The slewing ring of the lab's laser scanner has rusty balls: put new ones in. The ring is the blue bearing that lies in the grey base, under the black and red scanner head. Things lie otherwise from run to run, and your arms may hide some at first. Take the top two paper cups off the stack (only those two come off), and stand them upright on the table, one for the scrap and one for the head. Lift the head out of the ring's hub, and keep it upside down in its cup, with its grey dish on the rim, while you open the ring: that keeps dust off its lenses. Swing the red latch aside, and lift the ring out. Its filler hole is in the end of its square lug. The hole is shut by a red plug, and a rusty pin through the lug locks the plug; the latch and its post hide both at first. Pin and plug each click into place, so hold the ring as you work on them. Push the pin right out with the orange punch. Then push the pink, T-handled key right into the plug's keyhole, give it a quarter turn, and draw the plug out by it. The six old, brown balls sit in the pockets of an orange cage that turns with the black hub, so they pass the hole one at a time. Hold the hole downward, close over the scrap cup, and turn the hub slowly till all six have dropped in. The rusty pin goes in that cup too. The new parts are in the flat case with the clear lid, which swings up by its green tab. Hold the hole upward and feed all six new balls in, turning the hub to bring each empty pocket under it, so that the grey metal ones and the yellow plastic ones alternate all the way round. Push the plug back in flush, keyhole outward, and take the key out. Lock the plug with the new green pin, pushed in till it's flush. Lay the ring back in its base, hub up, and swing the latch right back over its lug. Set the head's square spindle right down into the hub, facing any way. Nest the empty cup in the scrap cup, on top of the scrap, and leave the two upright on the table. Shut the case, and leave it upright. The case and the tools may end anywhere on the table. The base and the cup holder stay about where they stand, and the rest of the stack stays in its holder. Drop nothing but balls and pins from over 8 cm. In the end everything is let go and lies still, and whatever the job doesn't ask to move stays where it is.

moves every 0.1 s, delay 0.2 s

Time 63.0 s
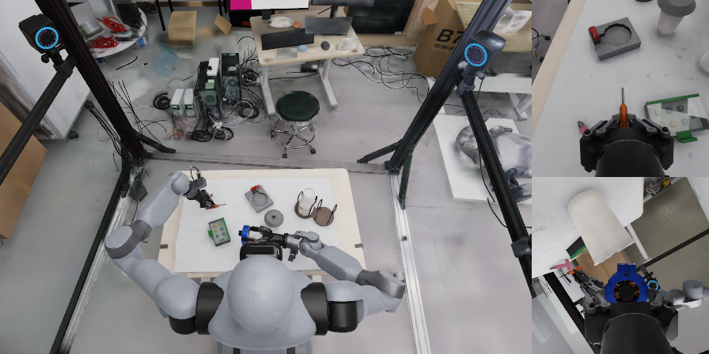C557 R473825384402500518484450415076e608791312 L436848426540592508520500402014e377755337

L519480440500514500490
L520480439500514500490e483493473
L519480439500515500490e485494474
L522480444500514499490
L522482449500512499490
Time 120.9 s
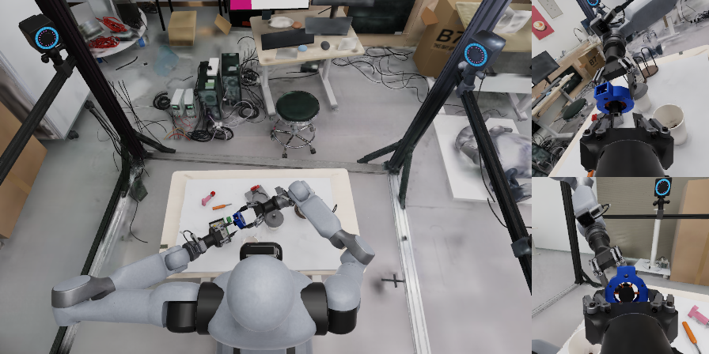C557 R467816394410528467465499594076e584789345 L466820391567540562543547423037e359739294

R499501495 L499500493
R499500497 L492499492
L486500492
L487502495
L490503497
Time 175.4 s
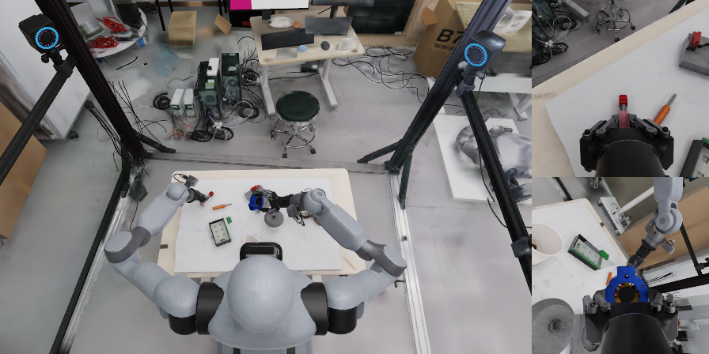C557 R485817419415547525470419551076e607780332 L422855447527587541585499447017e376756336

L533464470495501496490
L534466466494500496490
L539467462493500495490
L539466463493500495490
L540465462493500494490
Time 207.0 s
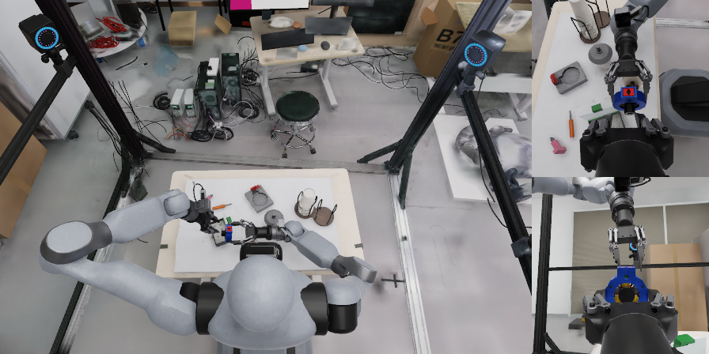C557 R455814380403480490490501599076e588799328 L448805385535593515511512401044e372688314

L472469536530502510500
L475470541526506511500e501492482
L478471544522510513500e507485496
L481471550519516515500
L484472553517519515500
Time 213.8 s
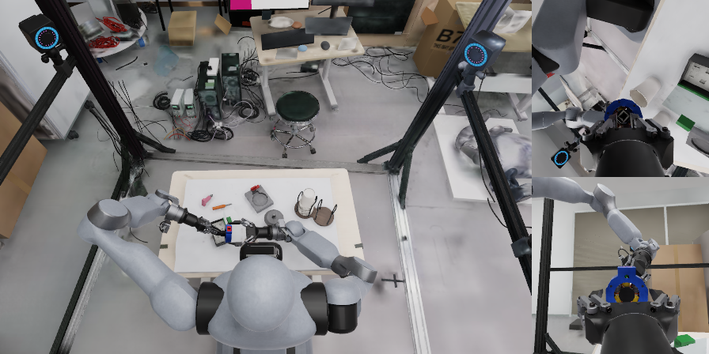C557 R458815380403479490489500599089e592796326 L452815380586547478478571567024e377709342

R543494515494515482500 L516507546497470499490
R541491515492517478500 L522508548498468499490
R542490514492517477500e547462472 L525509548498468499490e488515487
R540492513493517477500e536466475 L526507545497469498490e491517492
R540499513493518477460 L526507543496470499490
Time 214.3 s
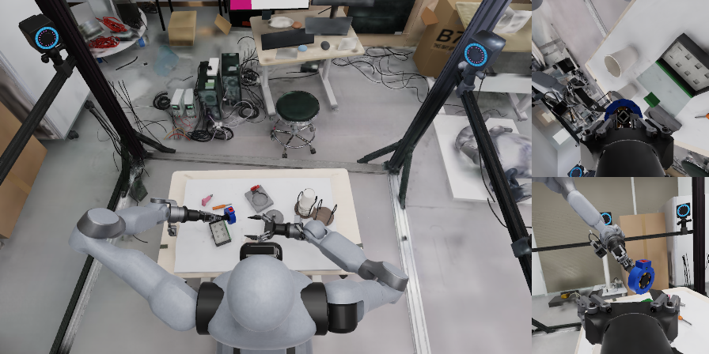C557 R480817391403516518520512597089e612784317 L457819405584548525446572543024e373712337

R540502515492518477460 L526508541494471500490
R539509514492517477460 L528508536491473501490
R539510516493517477468 L528508533489475501490
R536513515493516479480 L528508528486477500490e519510525
R531513515494514481489 L526509525484478500490e521510526
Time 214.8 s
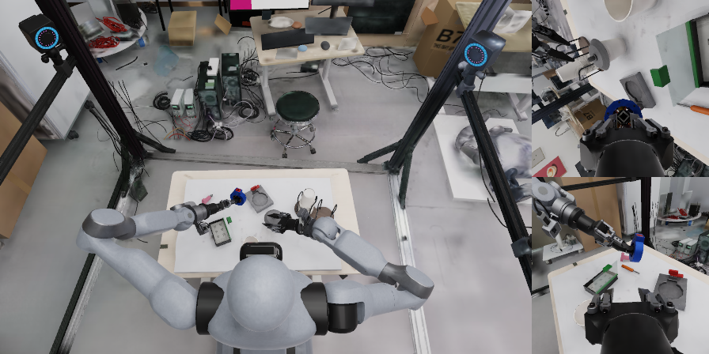C557 R502824401431559542557508582039e623771313 L467824428560555558433574499024e376717342

R520509511496510487500e506471531 L525508522482480499490
R515506507498506491500 L525506520481483499490
R507504501499502496500 L520506519478484499490
Re504484509 L519507516476485498490
Re504483509 L518507514474486497490e527510521
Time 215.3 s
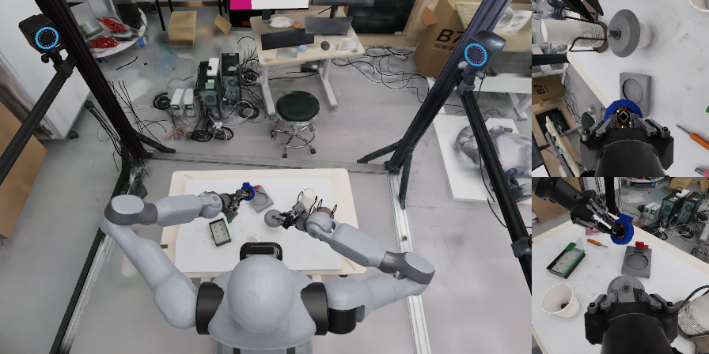C557 R512829406452574547571500571028e624764322 L477830437542573554442567454024e387720355

L517507513472486497490e529514521
L517507514473486497490
Re502487507 L517507514474486497490
Re502484509 L514509512474487498490
L512509513476487498490
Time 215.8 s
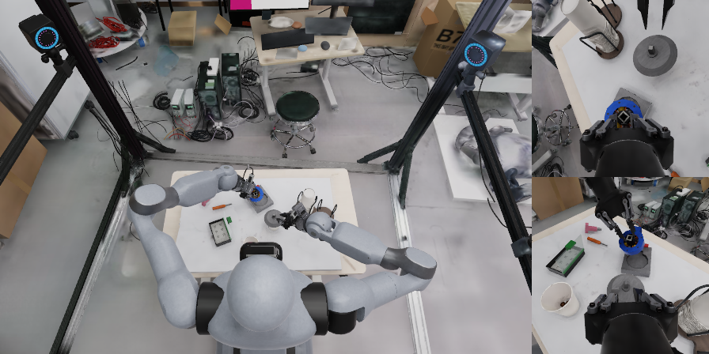C557 R512829406452574547570500571028e625759324 L489835439538591517464531412024e405726367

L508512514480489498490
L505516513483491498490
Re501487508 L499522512490493500490
Re501484509 L497524511496496500490e519528501
L495519505e509522499
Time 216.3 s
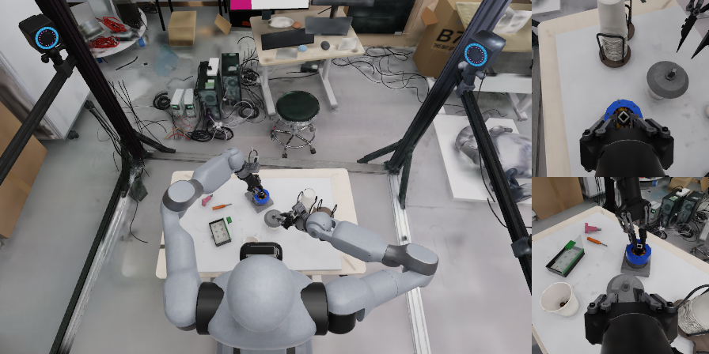C557 R512829406452574547570500571028e625755326 L495841443542591492480501402024e423736375

L497514503
L497506502
Re500495504 L497503500
Re500495504 L497501500
L497501500
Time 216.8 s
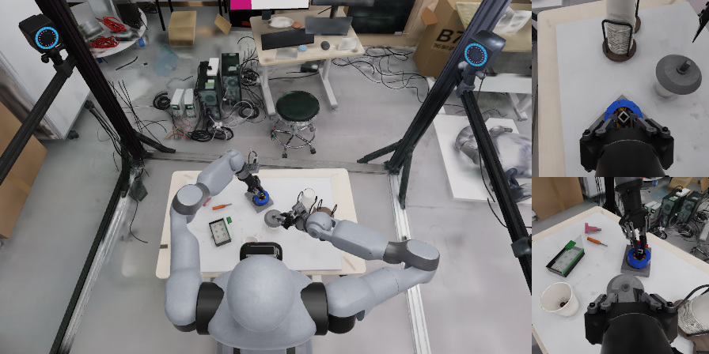C557 R512829406453574547570500571028e625752328 L494847445542590491481499402024e428743375

L497501500
L497501500
L497501500
L498500500
L498500501
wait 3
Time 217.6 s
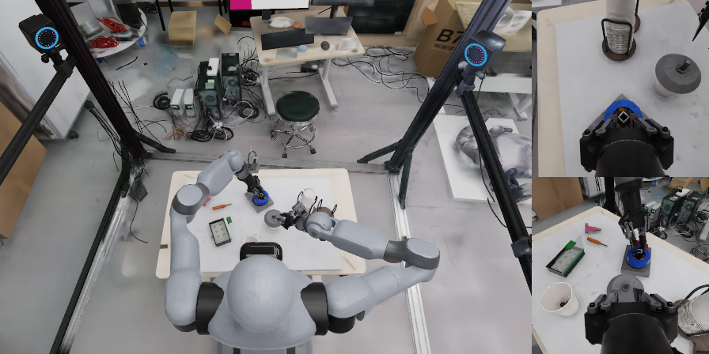C557 R513829406453574547570499571028e626751329 L494847445542590491481499402024e428743375

hold
L499502500500499500490
L498503501
L496505501500498499490
L496506502
L497506501
L499504501
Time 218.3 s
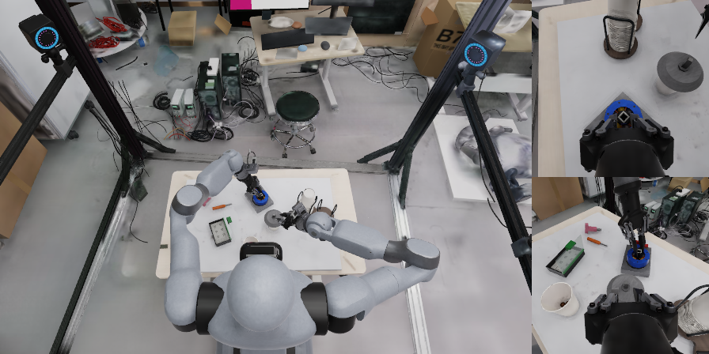C557 R513829406453574547570499571028e626751329 L492849445543590492483500401024e427744375

L501502500
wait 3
L501501500
L501503500
L500504500
L499505500
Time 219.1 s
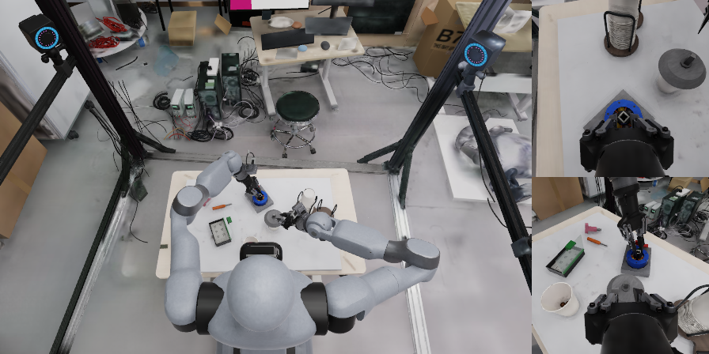C557 R513829406453574547570499571028e626751329 L492850445543590492483499401024e428746374

L499505500
L500505499
L500505499
L500504499
L500502499e496503499
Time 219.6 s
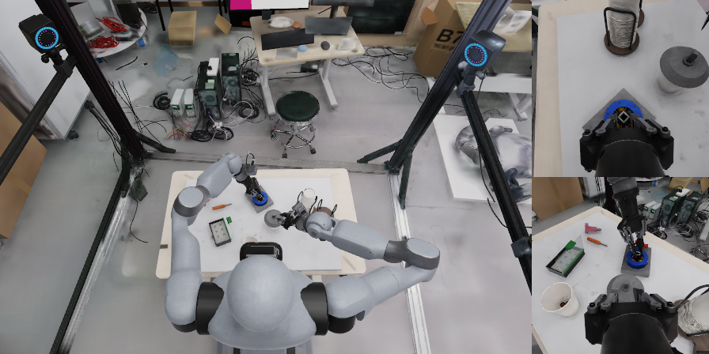C557 R513829406453574547570499571028e626751329 L492852445543590493483500401024e428747374

Le496502499
hold
hold
hold
L499500499500499500515
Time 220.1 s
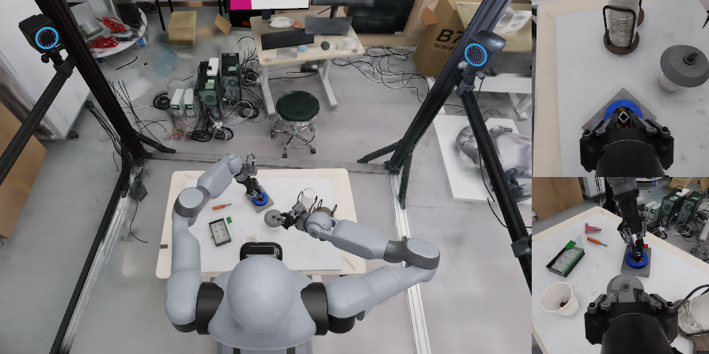C557 R513829406453574547570499571028e626751329 L492853445543590492483500401024e428748374

L499500499500499500515
L500500499500500500514
L500500500500500500505
hold
hold
hold
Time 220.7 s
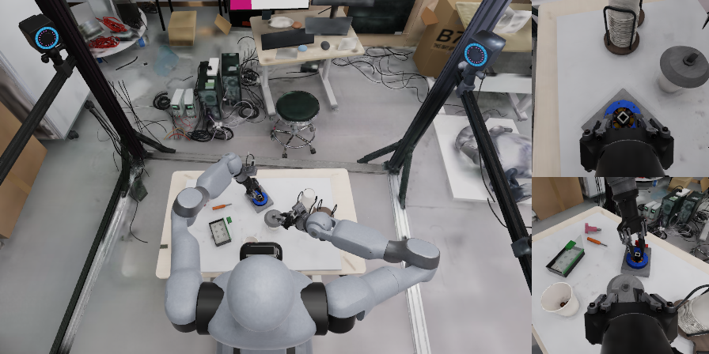C557 R513829406453574547570499571028e626751329 L492853445543590493484500401038e427747374

L497493500
L495486501
L492480505501495499500
L491480507502490498500
L487488509503481496500
L488496511504474494500
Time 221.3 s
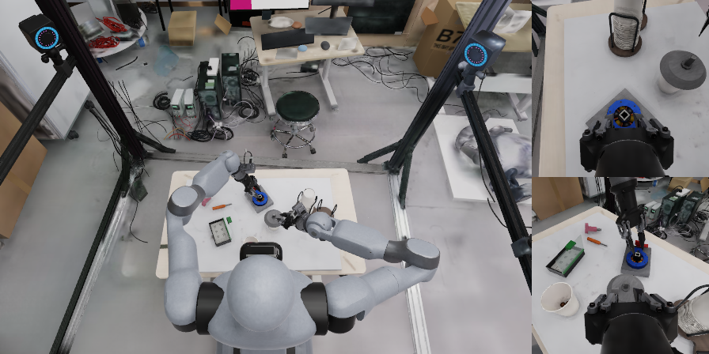C557 R513829406453574547570499571028e626751329 L489846447544590497492501400039e419745372

L486503508504472493486e452516476
L489504506504472492486e458523474
L492503506504474492490
L493502505503477494500
L497501502502485496500
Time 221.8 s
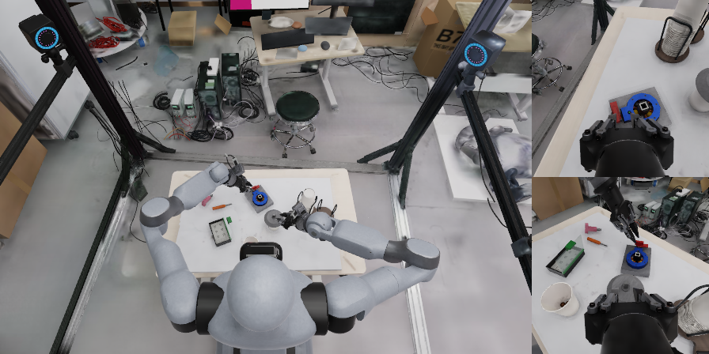C557 R513829406453574547570499571028e626751329 L480846455547583530543508410026e401749363

L499501500501491497500
L500501500501496499500
L500502499e499497500
L500501499
hold
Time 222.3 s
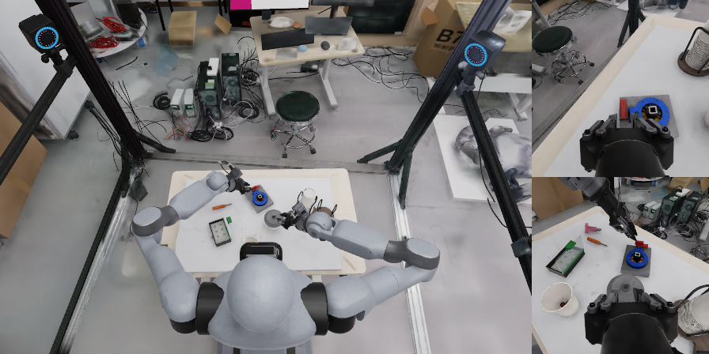C557 R513829406453574547570499571028e626751329 L479846456545580539557508418025e396754358

hold
hold
L505510503
L510519508500501500500
L508519507
L502514505
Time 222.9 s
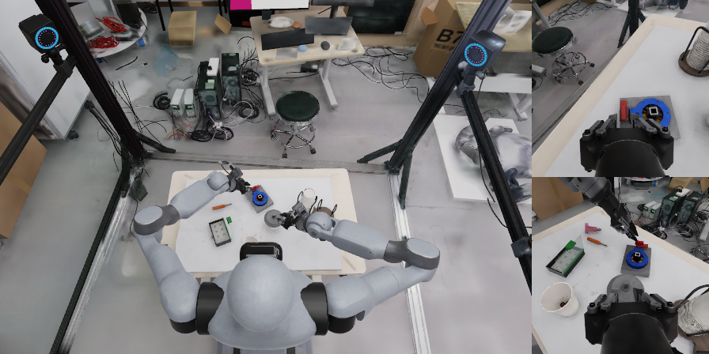C557 R513829406453574547570499571028e626751329 L482849458546580539556509418025e397754359

L499506503500500501494
L500504500500500500494
L499502500500500500488e501494503
L498502500500500500489e501494503
L497501502500500501491
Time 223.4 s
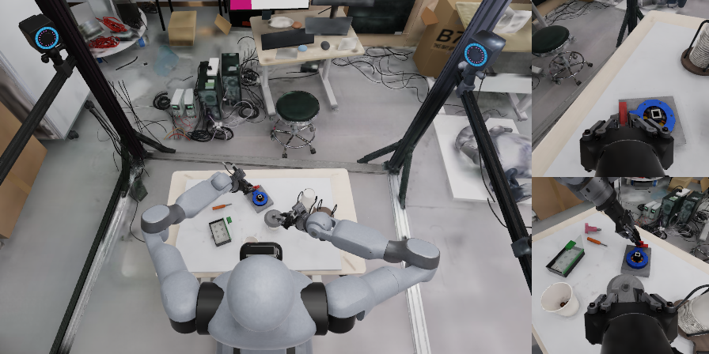C557 R513829406453574547570499571028e626751329 L483852459546580539556508418018e401756361

L499500501500500501493
L500501500500500500495
L500501500500500500495
L500500500500500500495
L500501500500504503504
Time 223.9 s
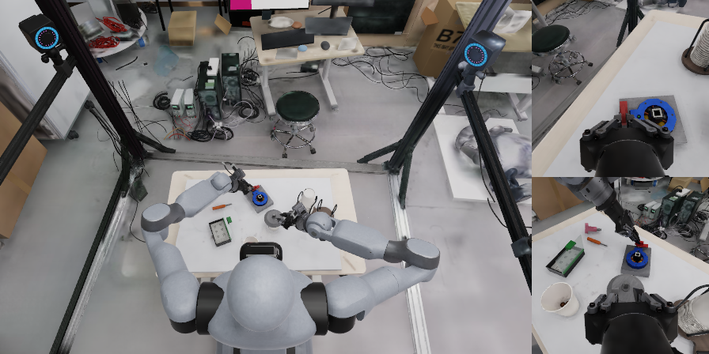C557 R513829406453574547570499571028e626751329 L482852459545580539556509418009e403753363

L500501500500507505500
L500501500500515510500
L500501500499522514500
L499501500499525516500
L499501501499526517500
L497502502500526517500
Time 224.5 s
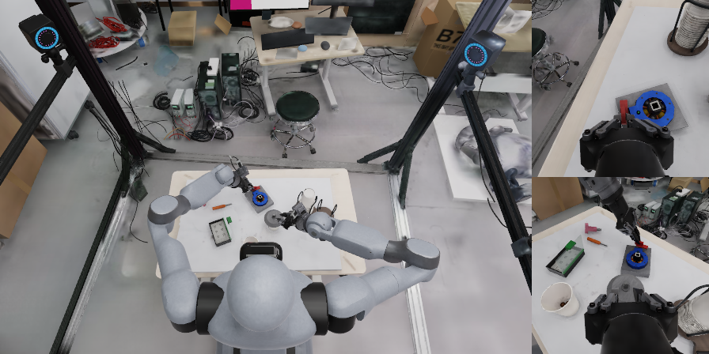C557 R513829406453574547570499571028e626751329 L483852459540588525527515405010e412747368

L497502502501526517500
L497502502502526516500
L497502502502527515500
L496502502503527513500
L496502502505528512500e520502502
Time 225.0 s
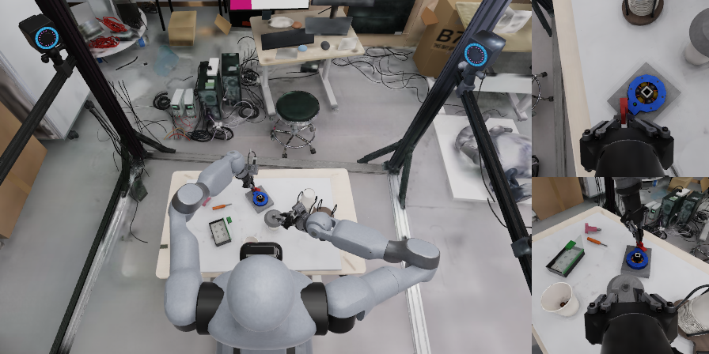C557 R513829406453574547570499571028e626751329 L483852459522597510474516405010e429741375

L496502502506528512500e512501501
L498502502506527510500
L497502502505526509500
L497501501505525509500
L497501501504517507500
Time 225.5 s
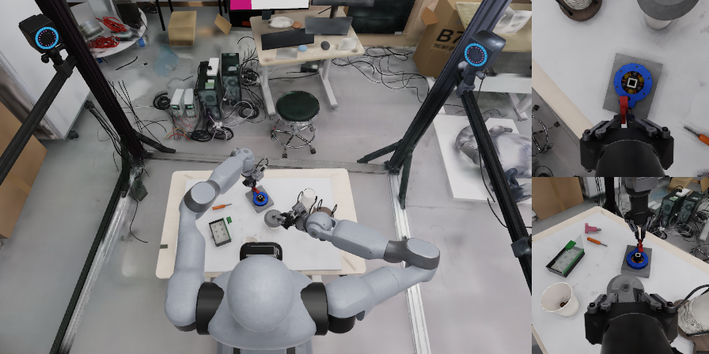C557 R513829406453574547570499571028e626751329 L483852459509599511428514432009e438740377

L497501500502511505500e499503500
L497501500501505503500e498505499
hold
L499501500500499500516
L499501500500500500516
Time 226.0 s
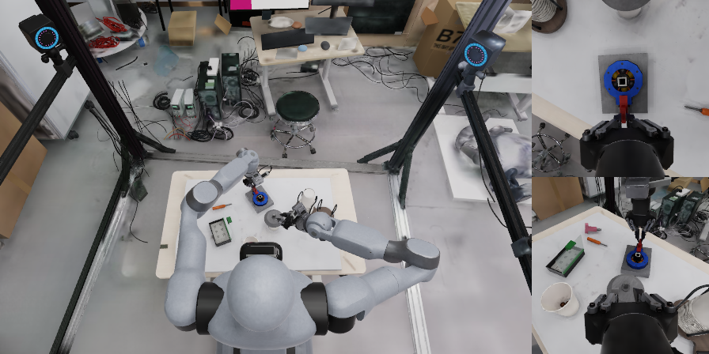C557 R513829406453574547570499571028e626751329 L482852460504599514416511447009e439739377

L499501499500500500513
L498501500
hold
hold
hold
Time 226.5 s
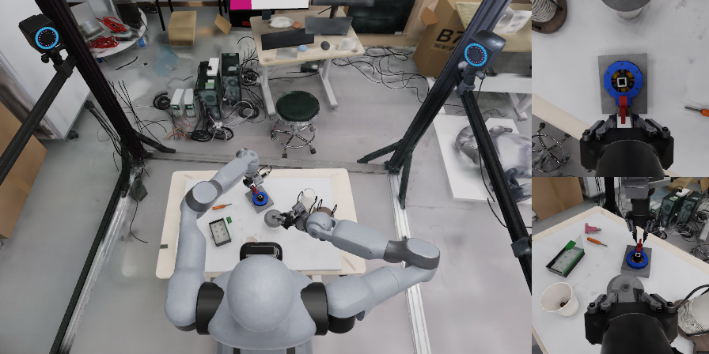C557 R513829406453574547570499571028e625751330 L482852459504599514416511447024e439739377

hold
R494511507500497500500
R489523514500495500500
R490525515499497499500
R493521512e489502519
R494513507e492497515
R497508506
R499504504500500500472
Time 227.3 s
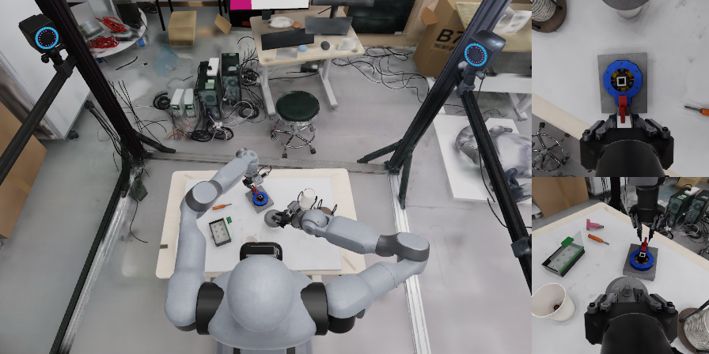C557 R507837411451575545567500574028e621754336 L482852460504599514416511447024e439739377

R499502502500500500472
R500501501500500500482
R500501500500500500491e499494504
R500501500500500500491e500494504
R500501500500500499491
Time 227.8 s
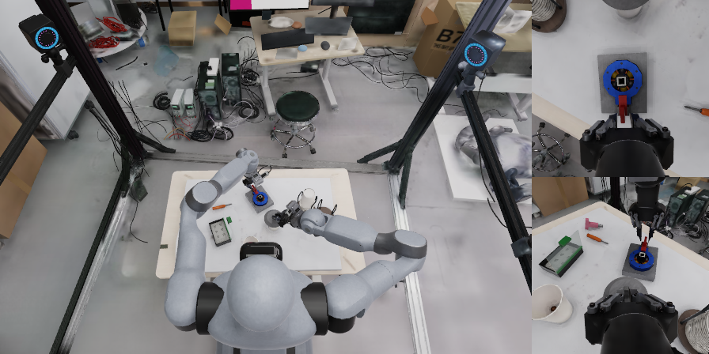C557 R507838412451575545567500574010e620753338 L482852460504599514416511447024e439739377

hold
hold
hold
hold
R500498500 L500490499499499499500
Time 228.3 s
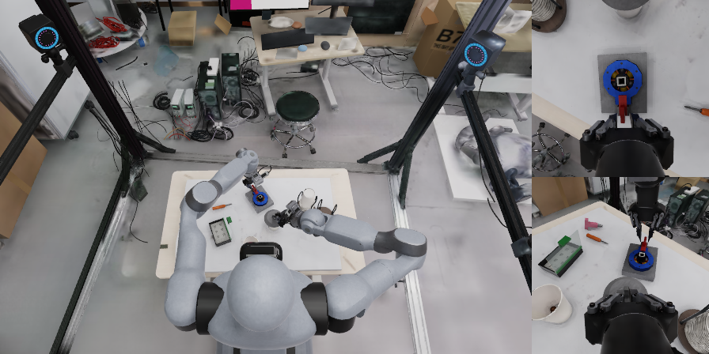C557 R507838412451575545567499574010e620751339 L482852460504599514416511447024e437738377

R500495500 L500479498498498499500
R500488500 L500472489492490493540
R500481501 L501473480487483487540
R499475502e504482501 L495476476483477485531
R499473502e504480502 L496476474481476484512e466509493
R498472504500500505491 L499477473481476483500e464512491
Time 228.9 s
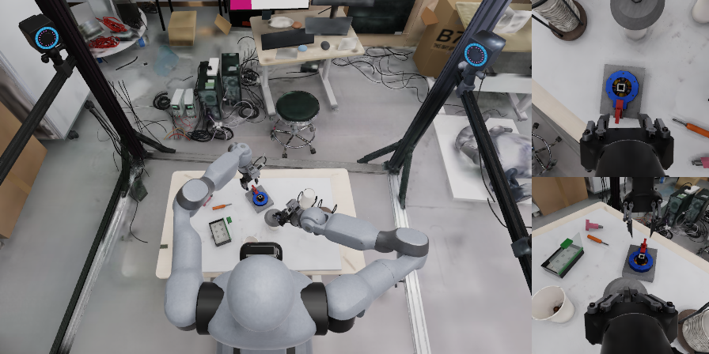C557 R507833411452576544567500574010e621749338 L480842452518598498432511427063e429736376

R497473505498501509491 L499478472481474482500
R494475512494504518491 L498478471480475483500
R491476518491506526491 L498478470480476483500
R495482522490508529491 L498478471481476483500
R495484522489508531491 L497478470481477482500
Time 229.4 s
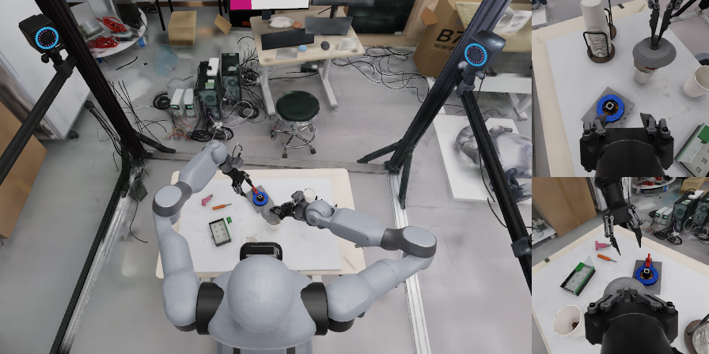C557 R502819414435565539567524571010e623746336 L479830438552584483474496403066e409741368

R494485522488508532491 L498479473482479480500
R494486523488508531491 L498480476483480480500
R492486522488508531491 L498482481485480478500
R492485522489508532491 L499482483488481476500
R493486521489508532491 L497485486490482475500
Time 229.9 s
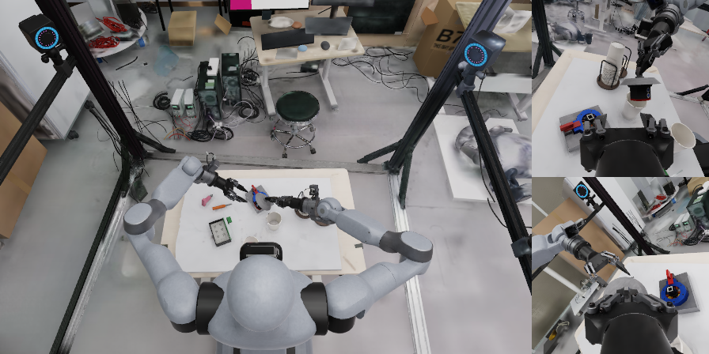C557 R497810423412529538546572551010e621755335 L477819427584553490508470405066e389749353

R493487521488507531491 L498484489492483474500
R493487519489507529491e479539500 L498485494495483472500
R493487518490507527491e478540498 L498486497498483471500
R496491513493505520491 L498489501500484470500
R498494509496503512491 L497490504501484469500
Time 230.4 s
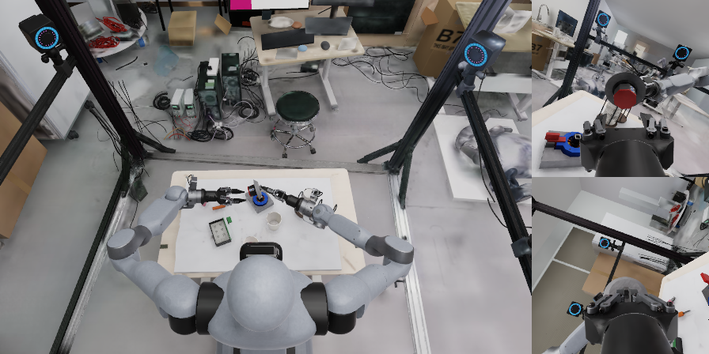C557 R492801432412490547504596529010e613769337 L475810425598507517518454413066e380762336

R501497506498502505491 L498492506501485471500
R501499502 L497494506502486473500e526548484
R501499501 L498494506502490481500e523537488
L498497505500494487500
R501499501 L496496504501497494500
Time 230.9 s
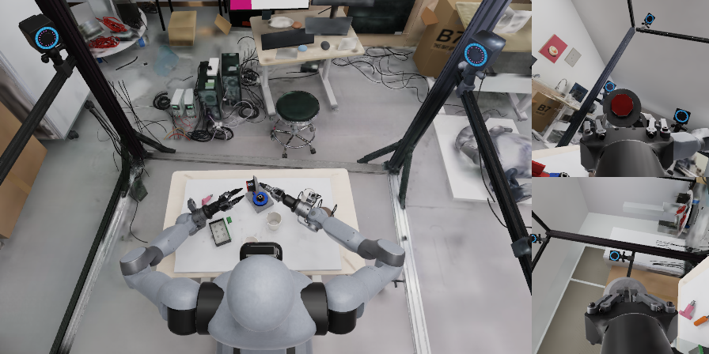C557 R491800434415483550496597525010e609775336 L474806427584461539516450415066e386779328

hold
hold
L501498500
L501498500
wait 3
L513492505499500500500
L526486510498500500500
L528484508
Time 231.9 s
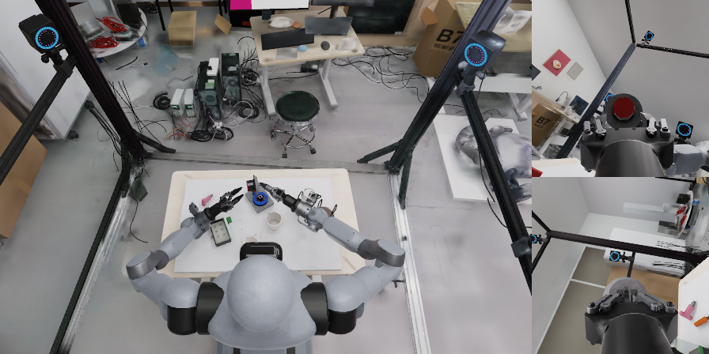C557 R491800435415483550495597525010e609775336 L474805429580458542517449416066e389784328

L523488506
L513493504
L509494503
L505498501500501500460
L503499500500501500460
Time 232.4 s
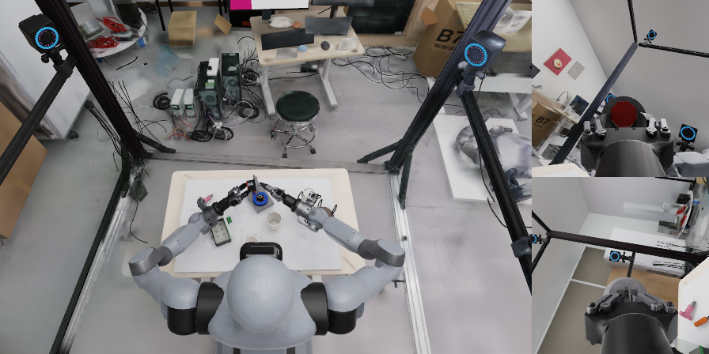C557 R491800435415483550495597525010e609775336 L483799433580457542516449416066e391784330

L501501500499500500460
L500501500499500500460
L500501499500500500460
L500501499500500500460
R500500500500500500519
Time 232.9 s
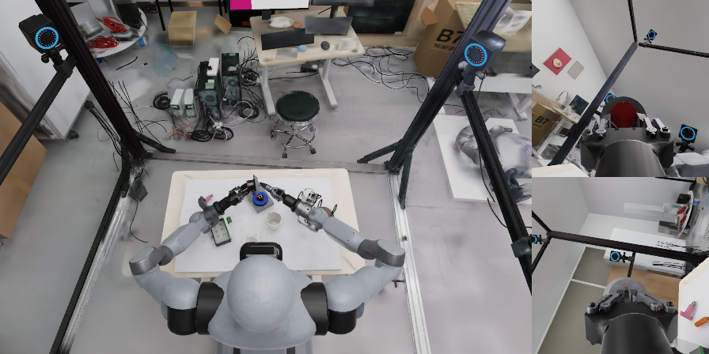C557 R491800435415483550495597525010e609775336 L484799433580457541516448416046e391784331

R500500500500500500519
R500500500500500500516
R500500499500500500505
hold
hold
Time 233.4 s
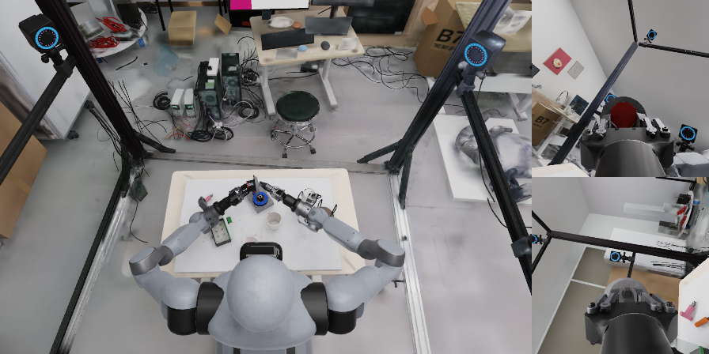C557 R491800435415483550495597525027e609775336 L484799433580457541516448416046e391783331

R505502496 L493498505
R511503493 L486497509
R520506487501499498500 L485501514502503508490
R525509481502498497500 L488506515504506514490
R524514480505495490540 L496511514508509521490
R519517481509492484540 L505518510509511527490
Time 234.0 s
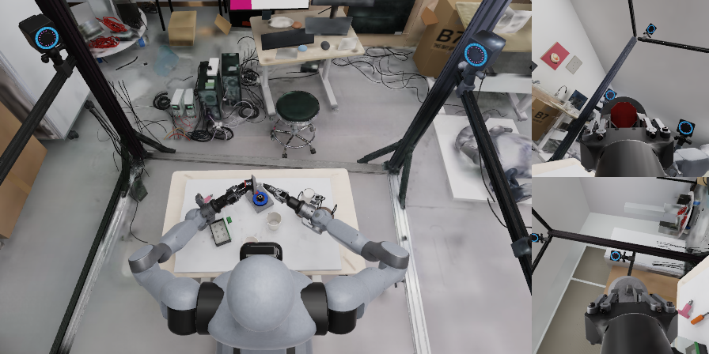C557 R499801431414483549497596527028e613772333 L480800436586465536516452414046e391779335

R515515485513490478540 L509517510509512529490
R513520487515489474533 L509516510509513528490
R512520488516488473521e509482500 L509517511510513528490e512474529
R511520487516488473511e508483499 L511517510510513528490e514474528
R511517488516488473500 L510514510509512528490
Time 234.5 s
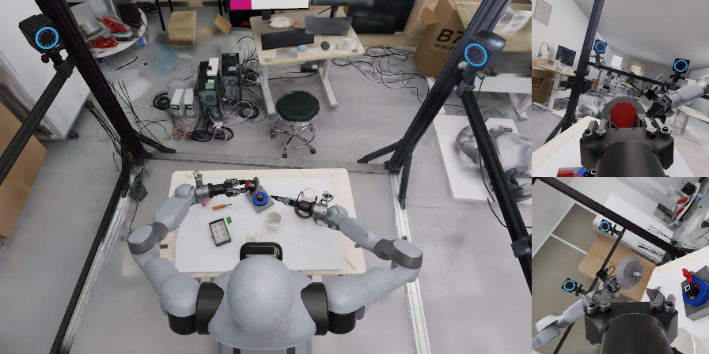C557 R506813421405510530526582551087e619763332 L484812438599510511514473405046e393766349

R509516486516487473500 L510515509509513528490
R509517485516487473500 L511515509510514528490
R509519484516487473500 L511516509510513528490
R509518485516487473500 L510516509510513528490
R508517484516487473500 L510517508509513529490
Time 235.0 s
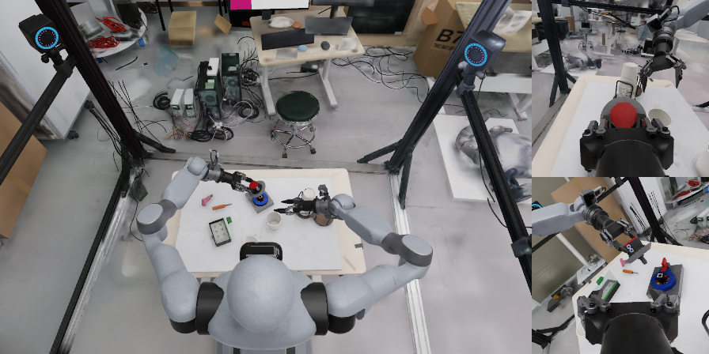C557 R512824415415549519543543579089e623753332 L489822442581558494499492400046e403752363

R507515485515488475500e503490500 L511517507508512526490
R505515485514488477500e501493501 L509518507508511522490
R503510489510492484500 L502519505504506513490
R501505492506495491500 L501517503501502505490
R501502495502497496500 L496511503
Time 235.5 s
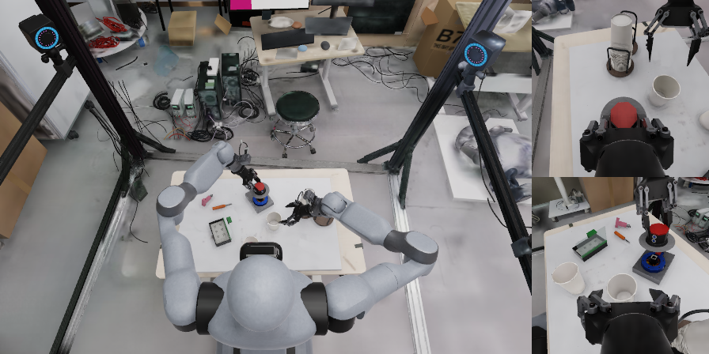C557 R516832409437575521535503594089e624748333 L494831444550586490481500402046e417742372

R501501498 L498505501
hold
hold
hold
hold
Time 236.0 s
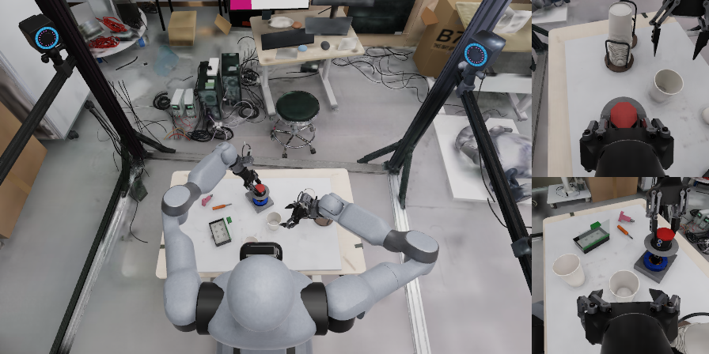C557 R516833408439576521533500594089e624747333 L492834445549587490481499402046e420743373

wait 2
L500501501
L500503501
L500506500
L500508499
L500508499
L500507499500500500490
L500506499
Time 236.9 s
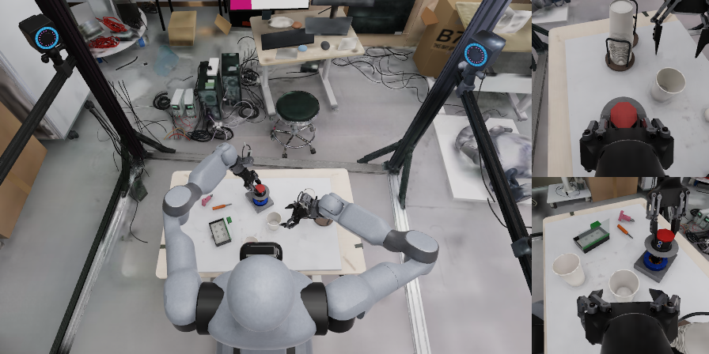C557 R517833408439576521533500594089e624747333 L493837445549587490481499402046e421744373

L499506499
L499507500
L500507500
L500507499
L500508499
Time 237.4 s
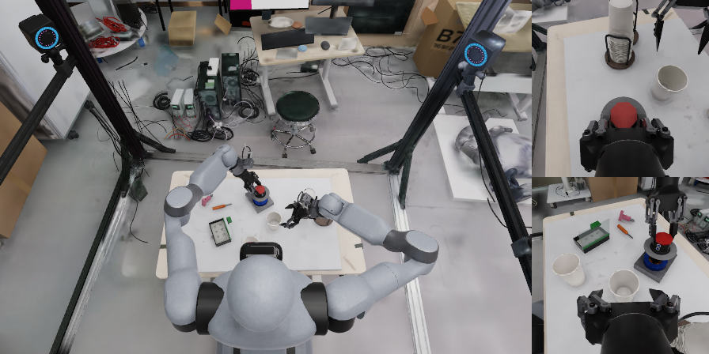C557 R517833408439576521533500594089e624747333 L493839445549587490481500402046e422745373

L499508500
L499508500
L499506500
L500505499
L500503499
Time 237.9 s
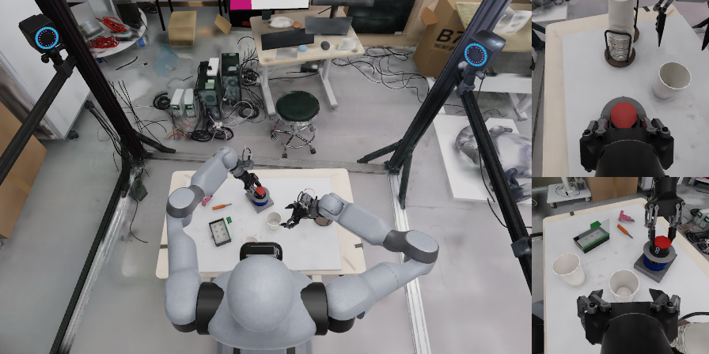C557 R517833408439576521533500594089e624747333 L493842445549587490481500402046e423747373

hold
hold
hold
L500501500500500500521
L500500500500500500521
L500500500500500500519
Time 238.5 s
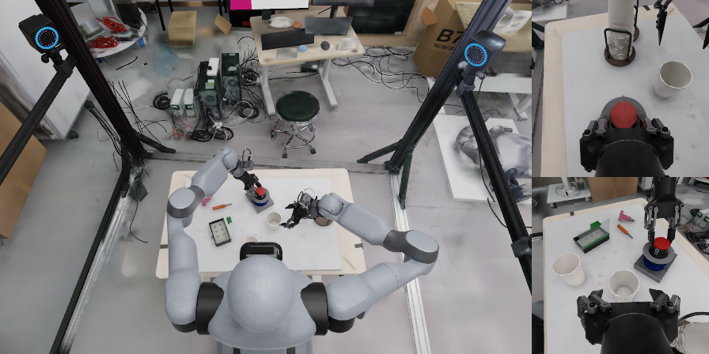C557 R517833408439576521533500594089e624747333 L493843445549587490481500402047e423747373

L500500500500500500506
hold
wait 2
R490513503 L497493500
R480526506 L494485501
R476532505 L489474496501504500500
